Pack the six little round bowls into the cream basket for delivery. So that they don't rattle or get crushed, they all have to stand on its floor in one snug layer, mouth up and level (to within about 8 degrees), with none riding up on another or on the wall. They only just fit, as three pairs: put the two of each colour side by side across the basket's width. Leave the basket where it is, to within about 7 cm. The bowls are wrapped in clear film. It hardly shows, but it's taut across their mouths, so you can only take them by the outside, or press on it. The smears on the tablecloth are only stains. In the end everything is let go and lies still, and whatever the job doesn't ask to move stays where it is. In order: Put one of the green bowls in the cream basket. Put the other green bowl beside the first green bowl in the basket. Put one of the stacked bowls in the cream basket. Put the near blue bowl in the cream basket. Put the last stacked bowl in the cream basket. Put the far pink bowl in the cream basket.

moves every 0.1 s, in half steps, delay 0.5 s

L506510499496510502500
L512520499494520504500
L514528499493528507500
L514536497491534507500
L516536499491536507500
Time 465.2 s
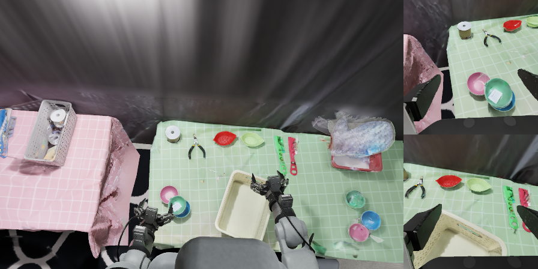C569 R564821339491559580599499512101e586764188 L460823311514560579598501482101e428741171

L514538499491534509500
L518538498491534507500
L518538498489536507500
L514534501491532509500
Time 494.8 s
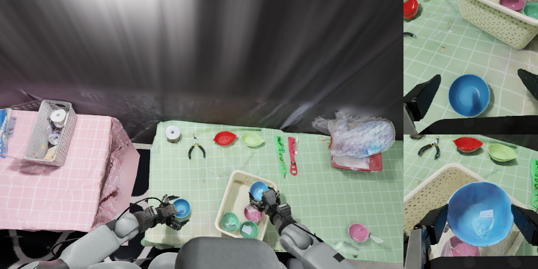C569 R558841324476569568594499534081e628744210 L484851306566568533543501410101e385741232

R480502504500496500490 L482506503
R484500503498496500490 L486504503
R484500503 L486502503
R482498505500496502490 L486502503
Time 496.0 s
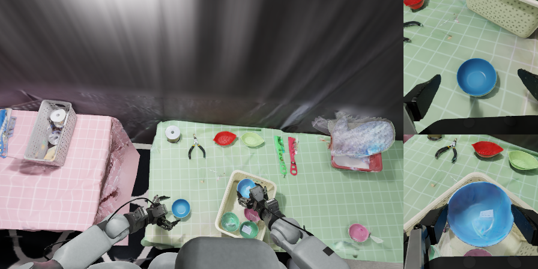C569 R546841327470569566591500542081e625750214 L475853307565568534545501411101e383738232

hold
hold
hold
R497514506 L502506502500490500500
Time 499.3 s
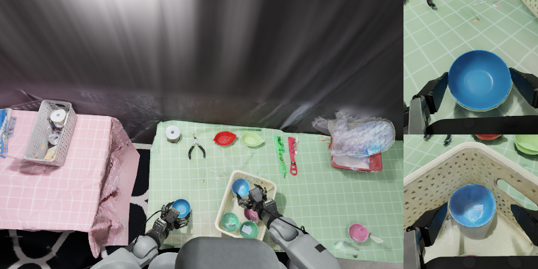C569 R549856329470569565590499543088e620755216 L480867311539568562584501446081e399754218

R566490474500508498500 L557446513502508498490
R566500472498508498500 L555452513502508498490
R566504474500508500500 L553456512502508498490
R568508472500508500500 L547466510502508500490
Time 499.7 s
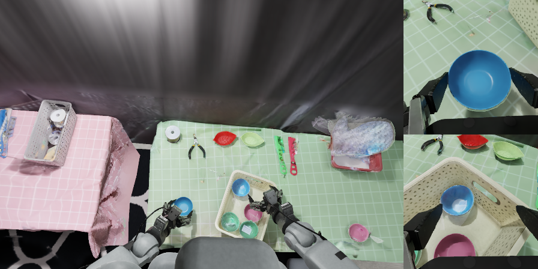C569 R561844324472569567592500539100e629743211 L484857311541569560582501443081e396752218

R570512468498508498500 L545470510502508500490
R570510470500508498500 L543474508500508498490
R568508472500508498500 L545476510500508498490
R570510470498508498500 L545482510502508500490
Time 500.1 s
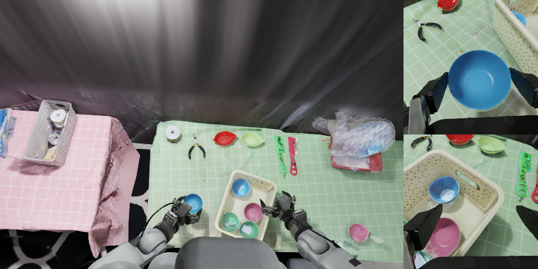C569 R574842319475569568594500534100e635734207 L495848312544568558579501438081e397753219

R568508472498506500500e505474486 L547484508502508498490
R570510472500508498500e503478484 L547488508500508498490
R574510472500510498500 L545492510500508500490
R570512470498508498500 L547496510502510500490
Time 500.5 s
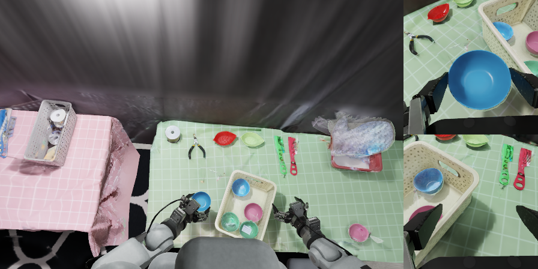C569 R587843313479568570596500529100e638727205 L503843314548569555575501434081e399756222

R572508474500508498500 L547498508502510500490
R570508472500508500500 L545502508500508500490
R570510470498508498500 L545502508500510500490
R572508472498508498500 L543502508500510500490
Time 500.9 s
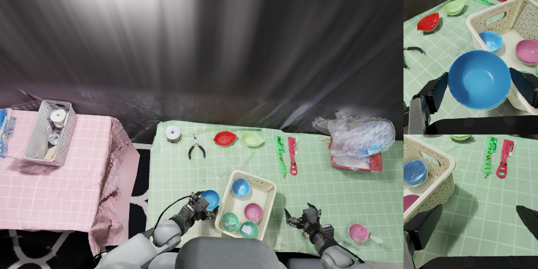C569 R599845307483569571597500523100e639721203 L513840315551568552571501430081e403760226

R570508472500506498500 L543502508500508500490
R572510472500508498500e497494488 L545502508500508500490
R572508472500508498500 L545502508500510500490
R572506472500508498500 L543502510502510500490e519510541
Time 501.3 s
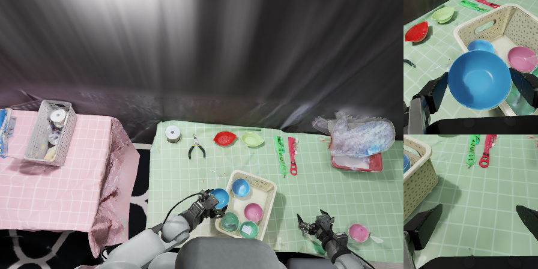C569 R613846302487569571598500518100e640717203 L522840316555568549566501425081e408764230

R572508472500508498500 L543502510502510500490e520510543
R570508472500508498500 L545502508500510500490
R572508472500510498500 L545502508500508500490
R572508472500510500500 L545502508500508500490
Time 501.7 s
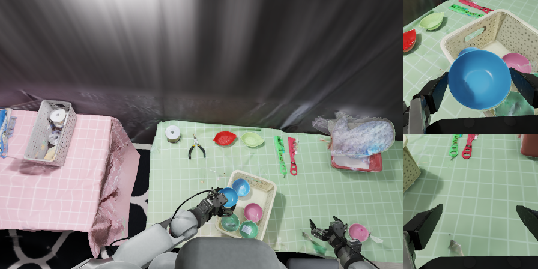C569 R626848296491569572599500513100e641715202 L532840317558568545561500421081e413767236

R570508472500508500500 L545504506500510500490
R572506472500508498500e488512479 L543504510500510500490e524504544
R572506474500508498500e486516477 L543504510500510502490e524502546
R570506474500508498500 L539502509502508502490
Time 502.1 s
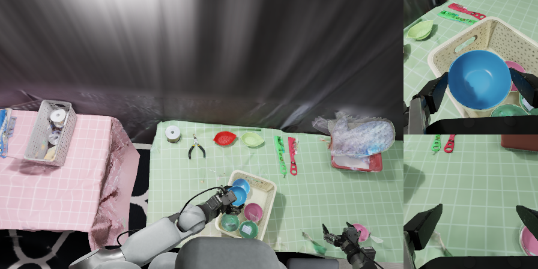C569 R639849291495569572600500508100e640714200 L541840318561568541556501417081e418769243

R562504479500508498500 L535500507502506500490
R549502488500506498500 L526504504500506500490
R528500496 L514502505
R524498496500504500500 L510502505e502494526
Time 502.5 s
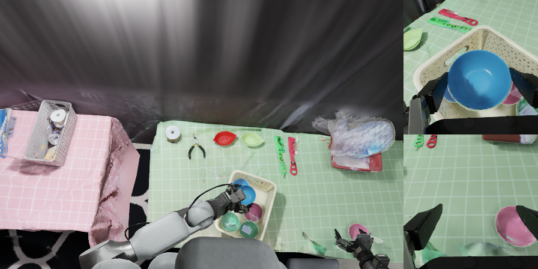C569 R651851285498569573600500503100e639716198 L550841319563568537550500413081e423771249

R524500494e491510489 L512502505500504500490e503494530
R526500494e489512487 L513500507
R524498496502504498500 L509500507
R522498496 L510500501
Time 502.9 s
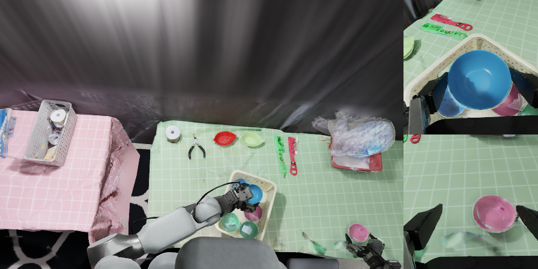C569 R661852281501569572600500499100e637718196 L556841320565568534546501411081e427772254

R518500497 L510502503500502500490e502494524
R518500497500502500500 L508500505e500492528
R516500497 L507498507502504500490
R510500497 L502502504
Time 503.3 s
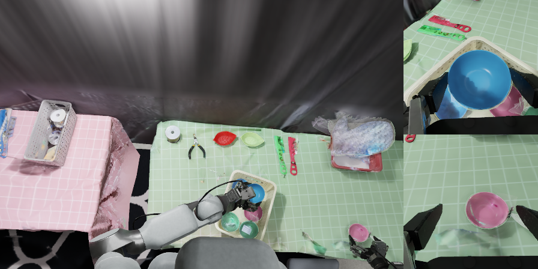C569 R665852280502569572600500497100e636720195 L559841320565568533544501410081e428771258

R506500499 L500502504
R504500502
R504498502
hold
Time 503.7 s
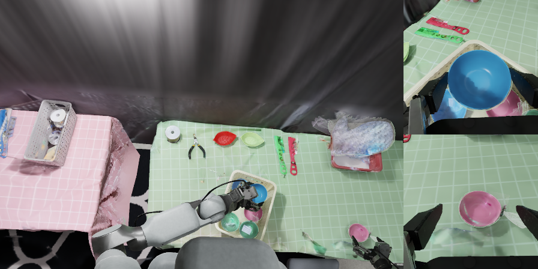C569 R668853279503569572600500496100e636721194 L561841320566568532543501410081e429771261

hold
hold
hold
hold
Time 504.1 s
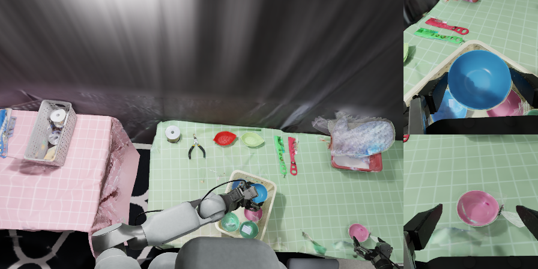C569 R669853278503569572600500496100e636721195 L561842320566568532542501409081e430771262

R501512506494494499500 L504514504
R501524510488486499500 L511528507
R504536520486480499500 L515546511
R508546521482478498500 L517556513
R508550523488486497500 L513562513
R506550526496494498500 L509564511e532502519
R501546514 L505566508e530500518
R503534512 L501566506
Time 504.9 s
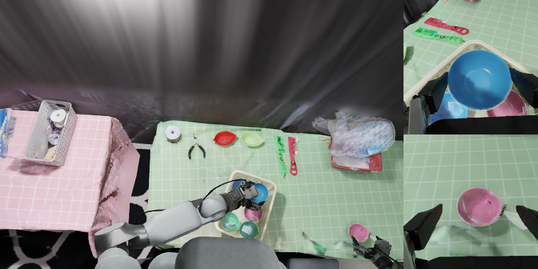C569 R668856279498573568600500503100e636723198 L563845322567567532542501409081e432771263

R505518508500500498460 L496558502
R500508502500500500460 L494550501
R500502500500500500471 L498532502
R500502500500500500479 L504518502
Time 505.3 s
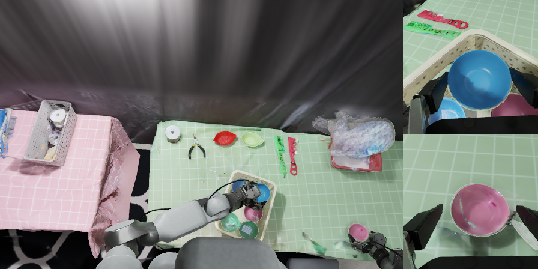C569 R668866283493578562599500512100e635732205 L567856324567567532542500409081e439772265

R498502500500500500479 L504506504500500502514
R498500500500500500479 L500502502500500502508
L498502500500500500506
hold
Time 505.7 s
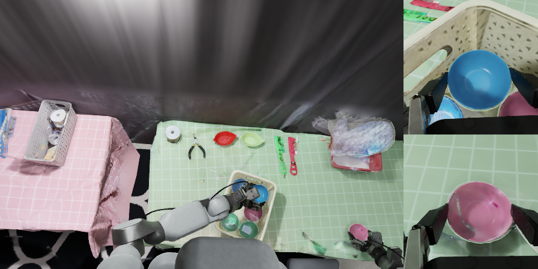C569 R669869285493578562599499512082e633737207 L567865325567567532542501409081e443773266

hold
hold
R498470500
R494442501
